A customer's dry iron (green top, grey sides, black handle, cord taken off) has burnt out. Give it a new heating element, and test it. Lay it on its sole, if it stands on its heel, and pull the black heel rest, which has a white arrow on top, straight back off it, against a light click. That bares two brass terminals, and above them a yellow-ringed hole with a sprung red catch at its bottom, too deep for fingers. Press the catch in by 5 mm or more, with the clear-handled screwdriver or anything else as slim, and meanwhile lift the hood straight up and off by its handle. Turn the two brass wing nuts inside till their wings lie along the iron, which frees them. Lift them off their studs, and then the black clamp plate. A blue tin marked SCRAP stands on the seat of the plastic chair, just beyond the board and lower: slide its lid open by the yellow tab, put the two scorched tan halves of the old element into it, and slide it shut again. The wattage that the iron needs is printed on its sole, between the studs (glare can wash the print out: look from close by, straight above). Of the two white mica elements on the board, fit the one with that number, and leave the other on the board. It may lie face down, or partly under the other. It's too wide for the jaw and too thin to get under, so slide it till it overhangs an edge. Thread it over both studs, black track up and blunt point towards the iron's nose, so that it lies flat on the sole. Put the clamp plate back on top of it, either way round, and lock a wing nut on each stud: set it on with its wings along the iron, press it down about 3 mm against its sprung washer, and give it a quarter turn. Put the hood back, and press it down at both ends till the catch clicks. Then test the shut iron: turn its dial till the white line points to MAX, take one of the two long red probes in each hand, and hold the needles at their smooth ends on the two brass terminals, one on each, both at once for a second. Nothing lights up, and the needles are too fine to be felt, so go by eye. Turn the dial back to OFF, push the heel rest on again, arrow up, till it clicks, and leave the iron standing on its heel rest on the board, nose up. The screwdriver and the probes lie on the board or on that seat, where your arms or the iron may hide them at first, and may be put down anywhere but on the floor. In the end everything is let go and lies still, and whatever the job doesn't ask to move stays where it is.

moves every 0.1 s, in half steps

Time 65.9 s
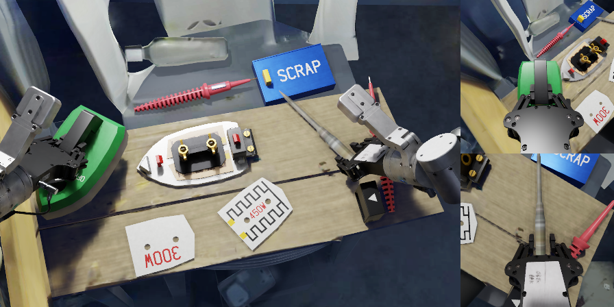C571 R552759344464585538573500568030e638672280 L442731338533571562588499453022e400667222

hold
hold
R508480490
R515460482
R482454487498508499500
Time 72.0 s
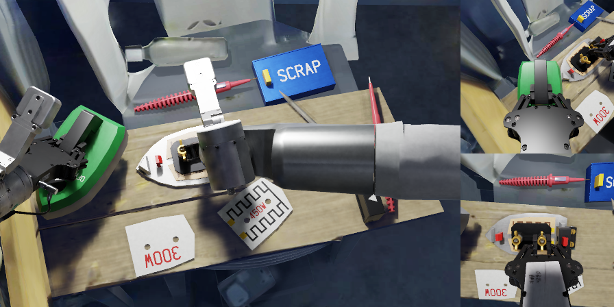C571 R493751345487591540595500531016e579675310 L442731338533571562588499453022e400667222

R502498501499468502490
R502498501500464500490
R504498501500464500490
R504500501500466500490e529502498
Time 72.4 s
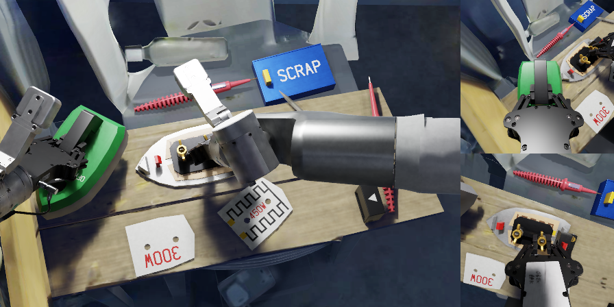C571 R493751345477591535584500554016e584672310 L442731338533571562588499453022e400667222

R504500501500466500490e527504497
R503500499500466500490
R504498500500464500490
R504498501500464500490
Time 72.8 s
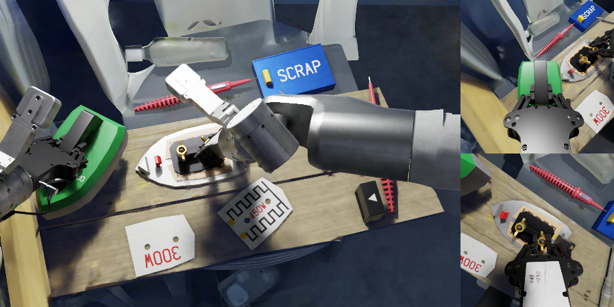C571 R492751345468591528566500575016e588671310 L442731338533571562588499453022e400667222

R504500501500466500490
R504500501500466500490
R504500501500464500490
R505500504500466500490
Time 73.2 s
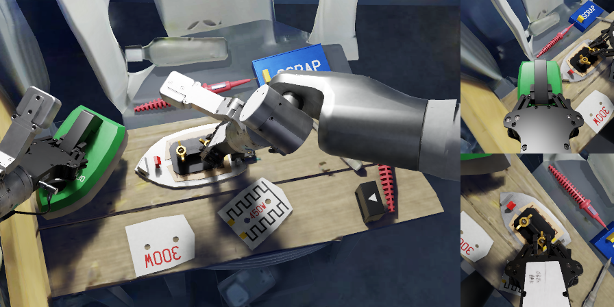C571 R492751344461590519544500590016e590667310 L442731338533571562588499453022e400667222

R506500502499466497490
R506500502501466498490
R503500503501464498490
R503500503501464498490
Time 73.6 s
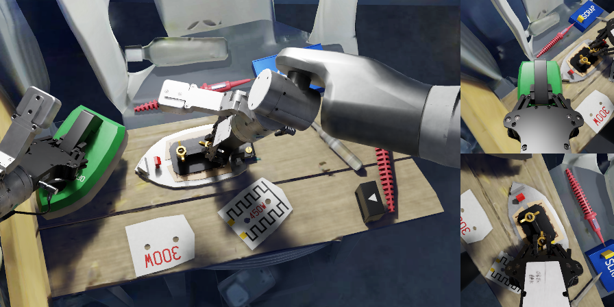C571 R492751344458591507519501598016e588662311 L442731338533571562588499453022e400667222

R502498505503464499490
R503498503502464501490e487486501
R503500503500468500490e485492501
R503500503500472500490
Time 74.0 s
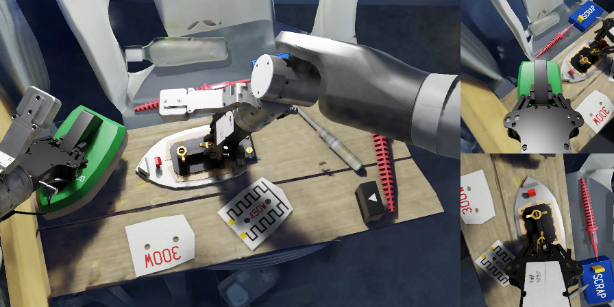C571 R493751344457590497493501600016e585659311 L442731338533571562588499453022e400667222

R500500504501474498490
R500500504501478498490
R500498504502482501490
R501498503502486501490
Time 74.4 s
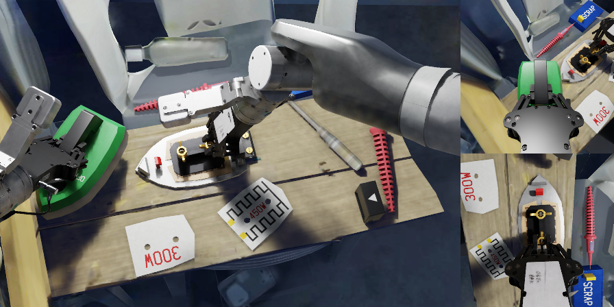C571 R493751344458590490478500598016e581658312 L442731338533571562588499453022e400667222

R501492503501492498490
R501486503
R500472504
R501460503
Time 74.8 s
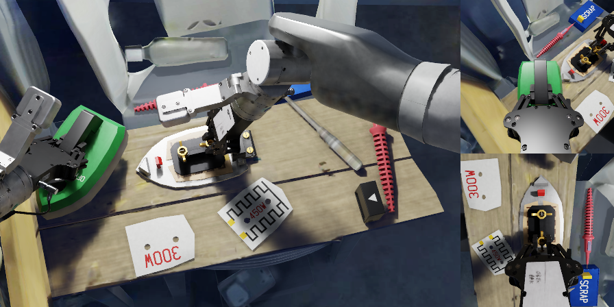C571 R493748344460591489476501597016e581656312 L442731338533571562588499453022e400667222

R501470503
R499486502e511500500
hold
hold
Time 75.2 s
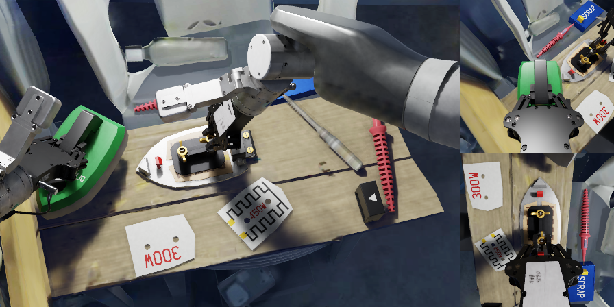C571 R493745344460591490476500597016e582655311 L442731338533571562588499453022e400667222

hold
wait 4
R520494510499510502490
R542488520499518502490
R561490531502528501490
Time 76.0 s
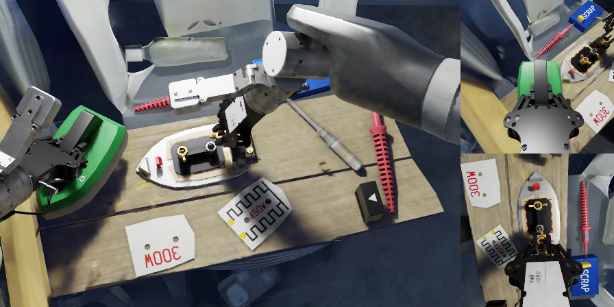C571 R499744347458591493485500599016e588655311 L442731338533571562588499453022e400667222

R563492532502532501490
R542496518500520500490
R539510521500520500490
R548522527502528501490
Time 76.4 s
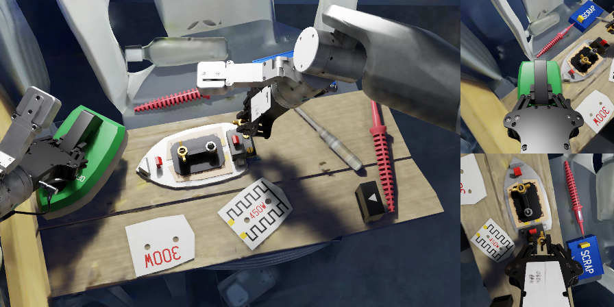C571 R508744352457590502503499600016e597655309 L442731338533571562588499453022e400667222

R542522520500522500490
R531530514498518499490e524530492
R527534519500520500490
R532540518500522500490
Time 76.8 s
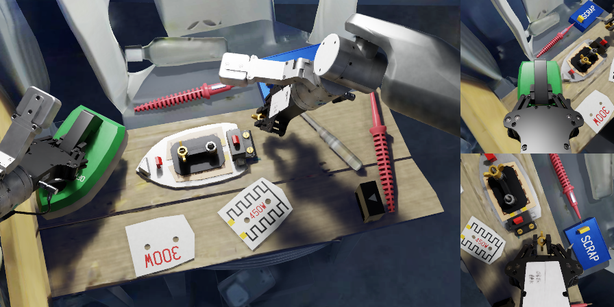C571 R515750356458591509518499598016e602660308 L442731338533571562588499453022e400667222

R519524512500514500490
R511522506498508499490
R508522507498508499490
R508524507500508500490
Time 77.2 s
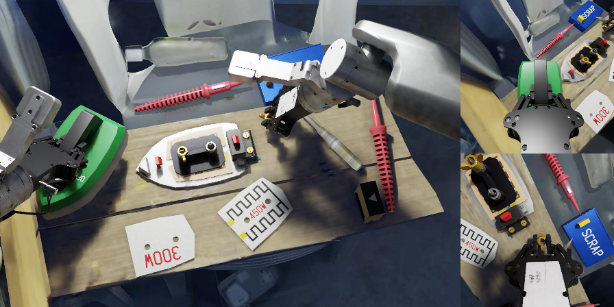C571 R518755358459591511525500597016e603663307 L442731338533571562588499453022e400667222

R505520504500506500490
R506518502500506500490
R505512504
R501512503
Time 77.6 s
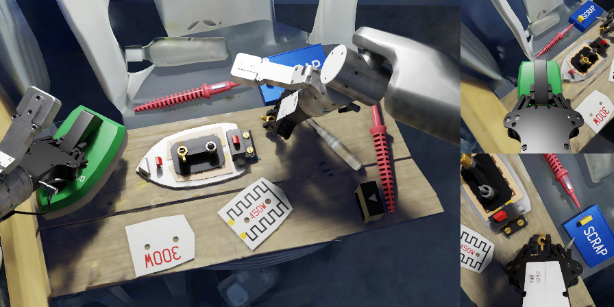C571 R519758358460591512528500596016e603665307 L442731338533571562588499453022e400667222

R501514503
R499516502
R500512500
R500506500
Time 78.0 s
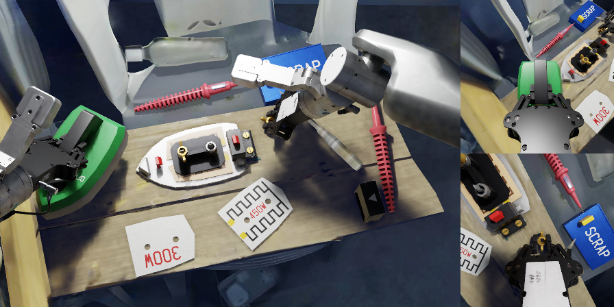C571 R519760358459591512528500596016e603666307 L442731338533571562588499453022e400667222

hold
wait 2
R499502502500500500515
R500502500500500500515
R500500500500500500513
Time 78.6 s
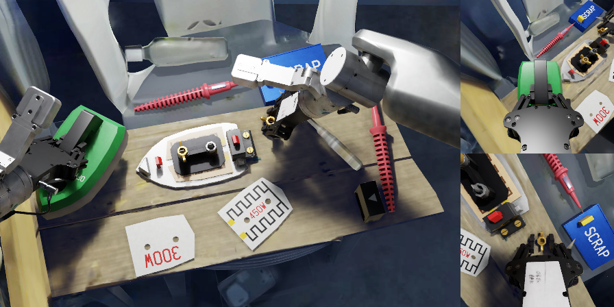C571 R519760359460591512528500596028e603666307 L442731338533571562588499453022e400667222

hold
hold
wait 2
R508480497
R517458494
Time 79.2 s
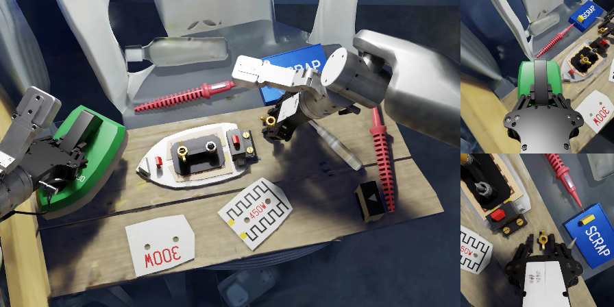C571 R520758358460591512528500596030e604666307 L442731338533571562588499453022e400667222

R500446489500516500500
R476446485500532500500
R457454473499532502500
R457462473497532501500
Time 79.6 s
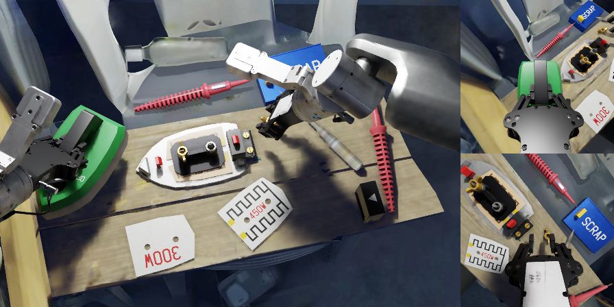C571 R516748355464591520548500588030e606666306 L442731338533571562588499453022e400667222

R457466473497532501500
R455468472499532502500
R455474472499532504500
R456476475499532504500
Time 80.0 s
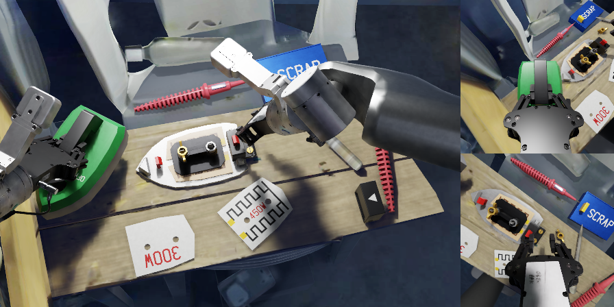C571 R508743350470591528569501572030e602671307 L442731338533571562588499453022e400667222

R454480474499532502500
R452484473501532503500
R447488469501532503500
R444492466500532500500
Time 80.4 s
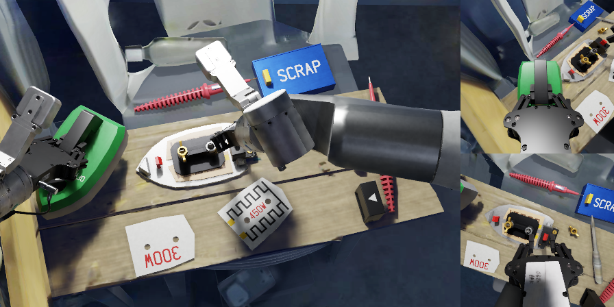C571 R500740346477591536585501552030e592673309 L442731338533571562588499453022e400667222

R437492463500532500500
R435492467500532500500
R457496477500518500500
R464496482500514500500
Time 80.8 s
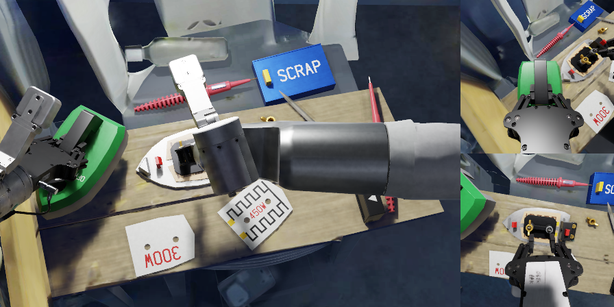C571 R490739340485591540593500535030e579674310 L442731338533571562588499453022e400667222

R469498486500520500500
R462496481500516500500e447472504
R472494489501512498500
R484494498501508498500
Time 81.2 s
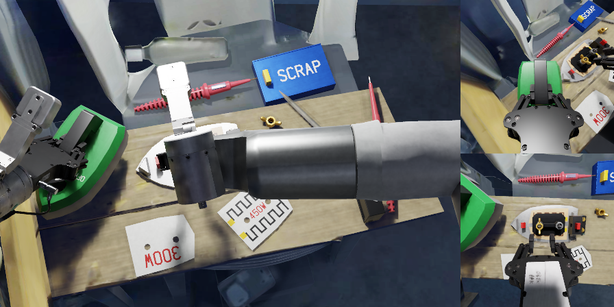C571 R484739337489591540597501525030e570671310 L442731338533571562588499453022e400667222

R492504503
R497510507
R497514507
R498514506
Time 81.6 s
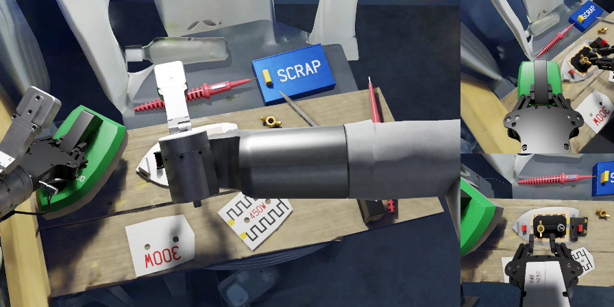C571 R483740338490591541597500524030e568671310 L442731338533571562588499453022e400667222

R498514506
R498514506e498520495
R499508504e497518497
R499504497
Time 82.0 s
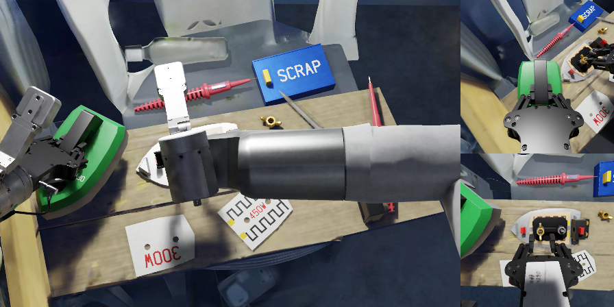C571 R483742339490591541597500524030e568673309 L442731338533571562588499453022e400667222

hold
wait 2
R497512503
R495524507
R497528507
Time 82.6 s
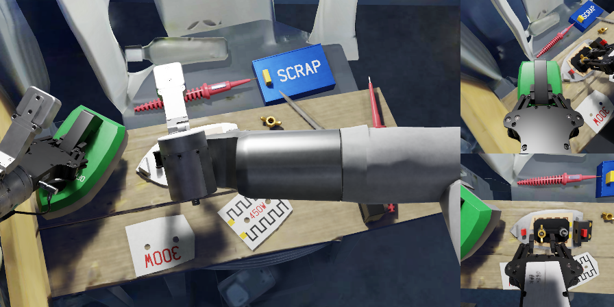C571 R482745340490591541597500524030e567674309 L442731338533571562588499453022e400667222

R500524504
R499514502
R499512504
R498512506e498518495
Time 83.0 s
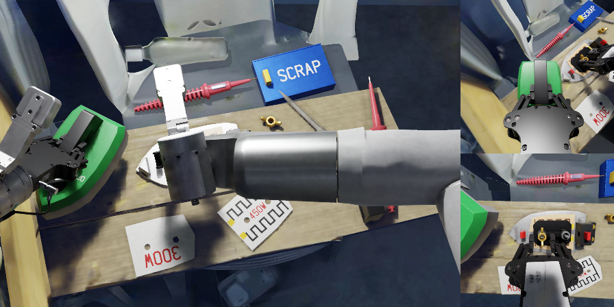C571 R482748341490591541597500524030e567676308 L442731338533571562588499453022e400667222

R500516506e500520496
R499516504
R499512504
R499506502
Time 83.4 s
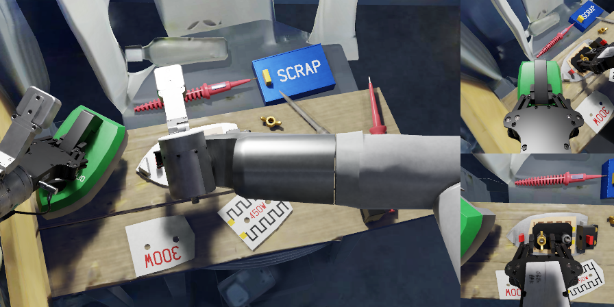C571 R482750342490591541597500524030e566678308 L442731338533571562588499453022e400667222

hold
hold
hold
R500500500500500500470
R500500500500500500470
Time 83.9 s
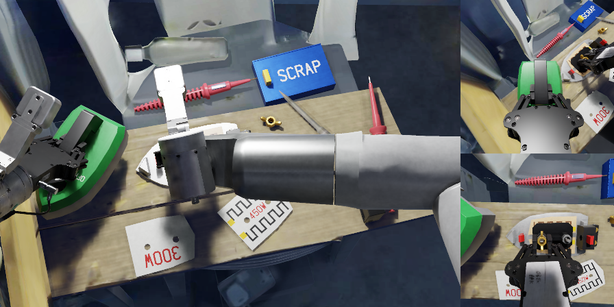C571 R482750342490591540597500524017e566678307 L442731338533571562588499453022e400667222

R500500500500500500482
R500500500500500500486
R500500500500500500486
R500500500500500500486
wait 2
R500500500500488500490
R500500500500474500490
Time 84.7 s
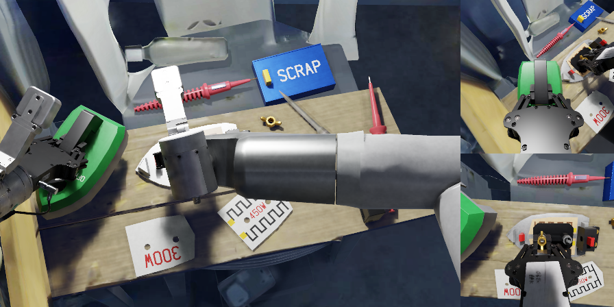C571 R481751342487591540595500530016e568678308 L442731338533571562588499453022e400667222

R502500501500466500490
R502498501502464501490
R504498501502464501490
R504500501500466500490e529498502
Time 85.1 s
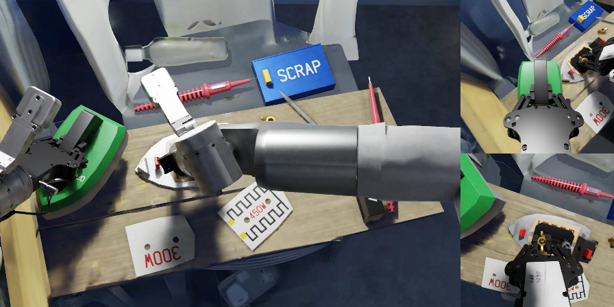C571 R481751342477591536584500554016e573675309 L442731338533571562588499453022e400667222

R504500501500466500490e525500501
R504500501500466500490
R504500501500464500490
R504500501500464500490
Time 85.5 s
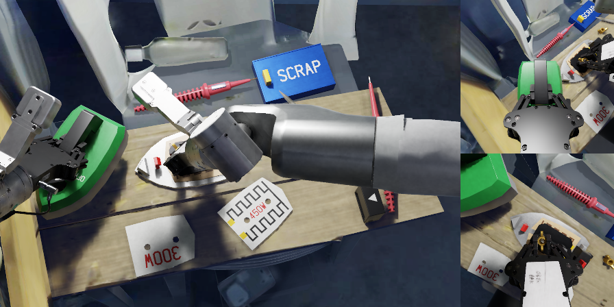C571 R480751341468590528566500575016e578674310 L442731338533571562588499453022e400667222

R504500501500466500490
R504498501501466498490
R504500501501464498490
R505500504501464498490
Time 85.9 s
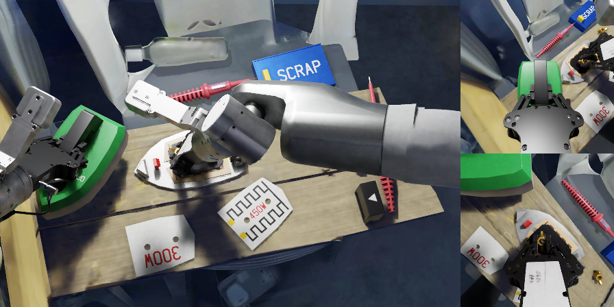C571 R480751341461590519544500590016e579669311 L442731338533571562588499453022e400667222

R507500505500466500490
R507500505501466498490
R507500505501466498490
R504498506501466498490
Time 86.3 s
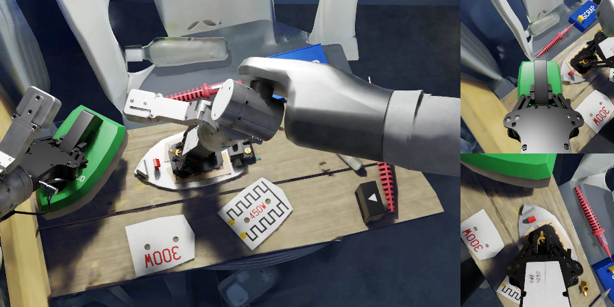C571 R480751340458590507519501598016e578664311 L442731338533571562588499453022e400667222

R502498505501466498490
R502500505503464499490
R502500505502468501490
R502500505503470499490
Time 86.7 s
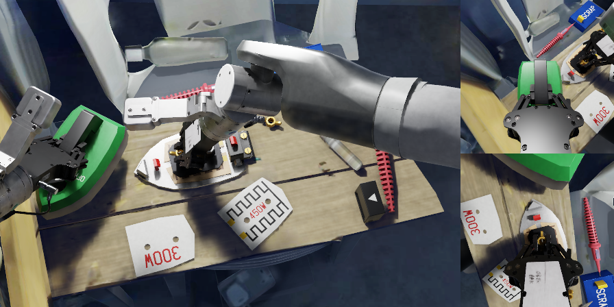C571 R481751340457590497494501600016e575659311 L442731338533571562588499453022e400667222

R502500505501474498490
R502500505501478498490e487504500
R502498505502482501490e494508500
R497498501499486502490
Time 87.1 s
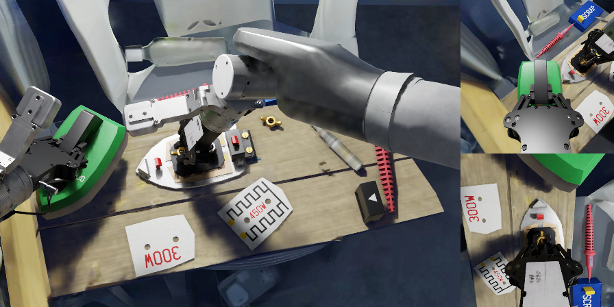C571 R481751341459591490478500598016e572659311 L442731338533571562588499453022e400667222

R497492501500494500490
R497486501
R497470501
R497456503
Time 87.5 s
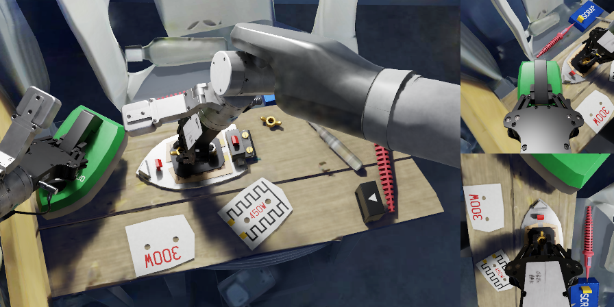C571 R481748340460591490476501597016e572658311 L442731338533571562588499453022e400667222

R499468504
R499486502
hold
hold
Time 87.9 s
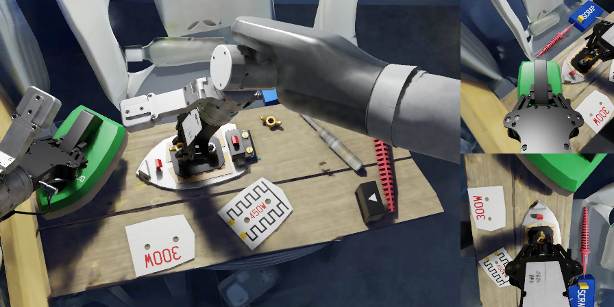C571 R481745341459591490476500597016e573655311 L442731338533571562588499453022e400667222

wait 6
R527498491
R552496481
R569498481500498500490
R572500480
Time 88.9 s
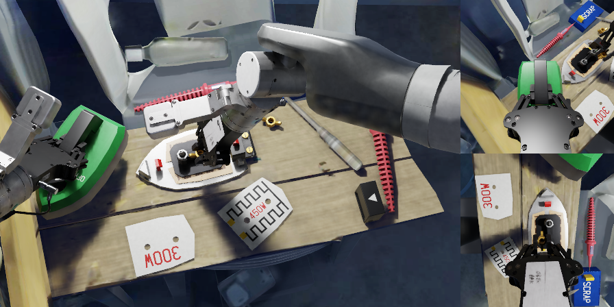C571 R491744337459591490476500597016e583653311 L442731338533571562588499453022e400667222

R575500481498498499490
R549500489
R548508492
R561514487
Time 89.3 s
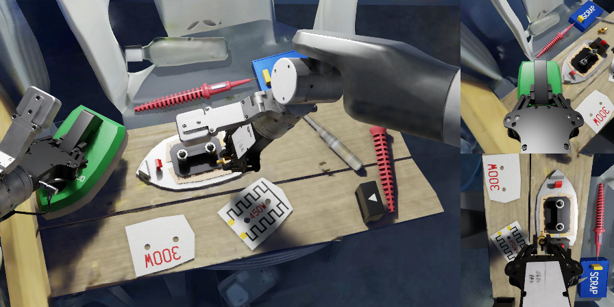C571 R502745335459591489475501597016e593652310 L442731338533571562588499453022e400667222

R575518488e568512485
R550512493e547512488
R547516488
R559522486
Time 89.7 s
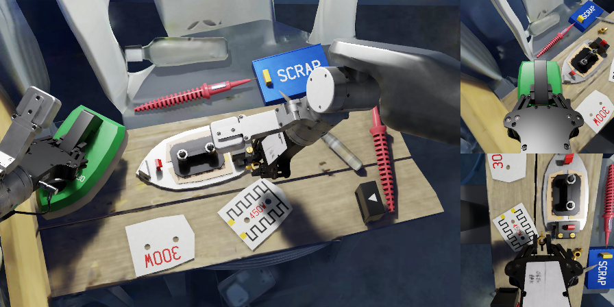C571 R514747333459591489475500597016e604653307 L442731338533571562588499453022e400667222

R573528487
R548518490
R548518490500498500490
R557520490
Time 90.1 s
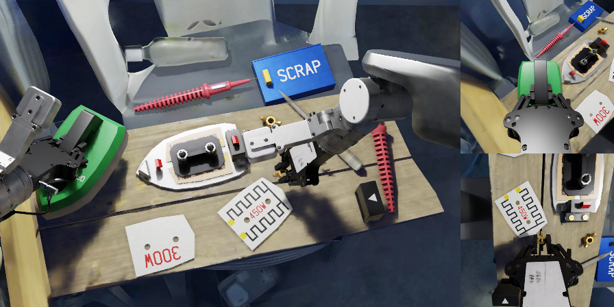C571 R525751332459591489474500597016e612653304 L442731338533571562588499453022e400667222

R567524491
R550516491
R539516493e528512483
R533516493e525514486
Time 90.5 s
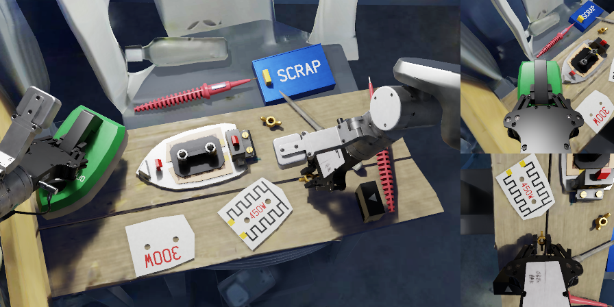C571 R535755331459591489474500597016e619654300 L442731338533571562588499453022e400667222

R529516492
R522512493
R519512494
R515510493
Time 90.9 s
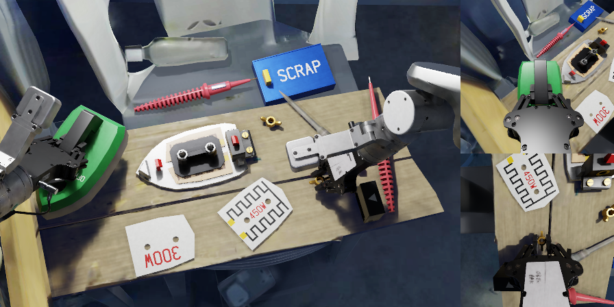C571 R539756330459591490474500597016e621656298 L442731338533571562588499453022e400667222

R509514493
R504516495
R503520497
R503516499
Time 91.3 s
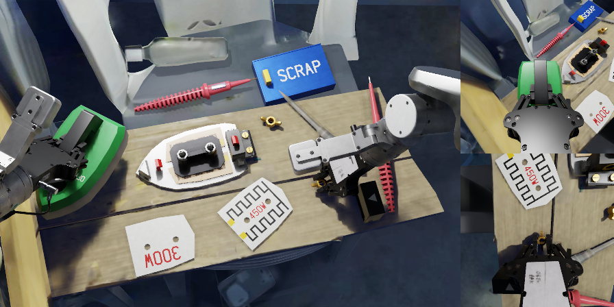C571 R539759330459591489474500597016e622656298 L442731338533571562588499453022e400667222

R501510496
R501506498
R501504498
R501504498
R501504498
hold
